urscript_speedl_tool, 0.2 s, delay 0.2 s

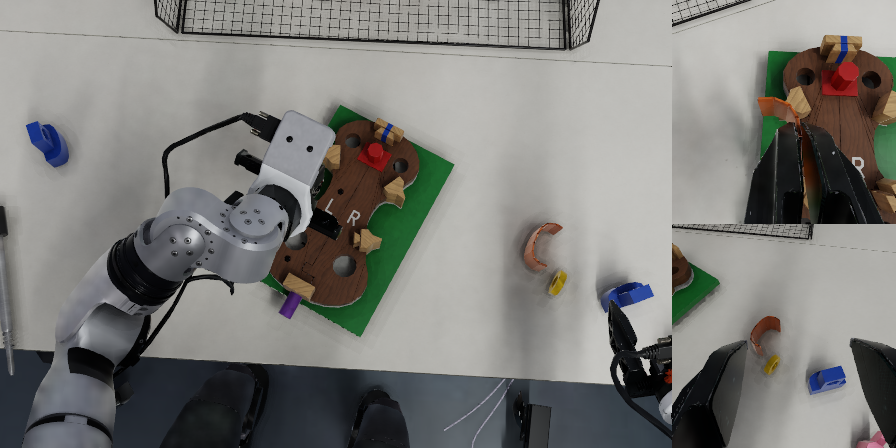R 287 653 75, -11 50 86, 99 0 13, 59. L -22 708 227, 32 72 62, 89 0 -45, 3. Camera 823, 0 97 23, 100 0 0

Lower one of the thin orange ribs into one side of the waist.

speedl(in_tool([0.000, 0.000, 0.000, 0.00, 0.00, 0.00]), a=5) # right
rq_move(69) # right
speedl(in_tool([-0.001, 0.012, 0.003, -0.05, -0.01, 0.04]), a=5) # left
rq_move(252) # left
